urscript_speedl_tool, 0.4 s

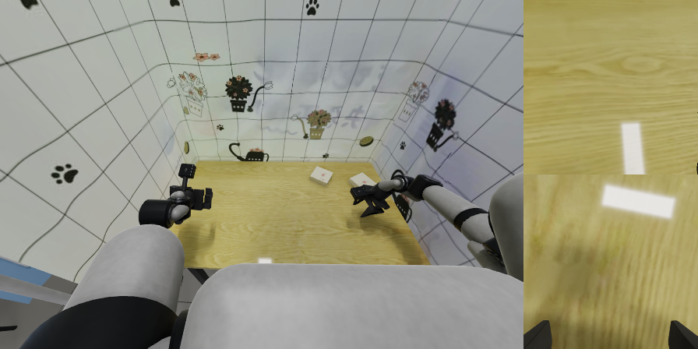R 396 634 412, -33 94 -5, -14 0 99, 57. L -224 527 407, 9 67 74, 99 -1 -10, 89. Base. Camera 706, 0 72 69, 100 0 0

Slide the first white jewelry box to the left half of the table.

speedl(in_tool([0.000, 0.000, 0.000, 0.00, 0.00, 0.00]), a=5) # right
rq_move(89) # right
speedl(in_tool([0.000, 0.000, 0.000, 0.00, 0.00, 0.00]), a=5) # left
rq_move(3) # left
set_base([0.048, 0.006, 0.000])
